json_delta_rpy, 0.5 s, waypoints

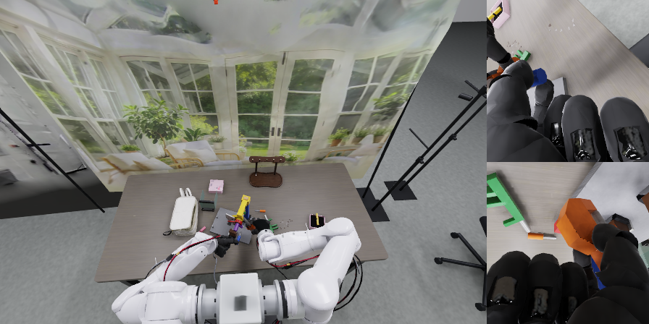R 396 -80 112, 18 50 -85, -94 35 1, 15, tips -12 -137 204, -3 -153 194, -10 -118 108, 4 -116 106, 15 -113 97. L 310 14 150, 15 -98 -12, 21 15 -97, 12, tips -8 146 195, 0 151 178, -8 128 111, 4 125 96, 20 119 86. Camera -103 -8 1268, 65 -3 -76, -5 -100 -1

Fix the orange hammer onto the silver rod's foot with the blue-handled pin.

{"right": {"position": {"x": -0.1, "y": 0.1, "z": 0.1}, "grip": 0.00, "thumb": {"thumb_x": -0.5, "thumb_y": -0.6, "thumb_z": -0.2}, "index": {"index_x": -0.2, "index_y": -0.5, "index_z": 0.3}, "middle": {"middle_x": 0.1, "middle_y": 0.1, "middle_z": 0.1}, "ring": {"ring_x": 0.1, "ring_y": 0.0, "ring_z": 0.1}, "little": {"little_x": -0.1, "little_y": -0.1, "little_z": -0.2}}, "left": {"position": {"x": 8.7, "y": -37.0, "z": -17.5}, "rotation": {"roll": -0.4, "pitch": 5.2, "yaw": 1.2}, "grip": 0.00, "thumb": {"thumb_x": -0.3, "thumb_y": 0.1, "thumb_z": 0.0}, "index": {"index_x": -0.1, "index_y": 0.3, "index_z": 0.2}, "middle": {"middle_x": -0.1, "middle_y": 0.1, "middle_z": -0.2}}}
